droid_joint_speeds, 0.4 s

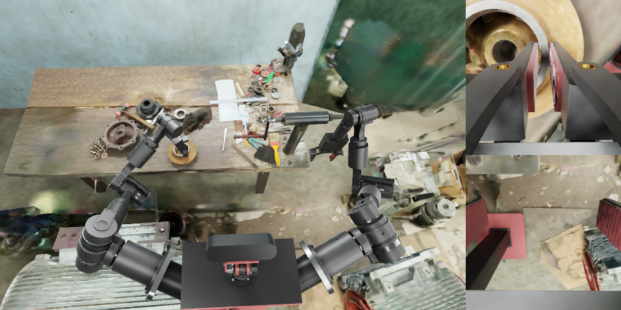R joints -69 61 127 -112 44 142 16, 450 -431 153, 3 1 -100, -2 -100 -1, 86. L joints 30 81 -69 -68 -40 103 7, 560 241 56, 7 -10 -99, -82 -57 0, 10. Camera -136 30 1343, 47 -3 -88, -4 -100 1

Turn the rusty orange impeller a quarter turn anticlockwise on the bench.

[0.00, 0.00, 0.00, 0.00, 0.00, 0.00, 0.00, 0.00, -0.05, 0.11, -0.03, 0.05, 0.15, 0.06, -0.71, 1.00]
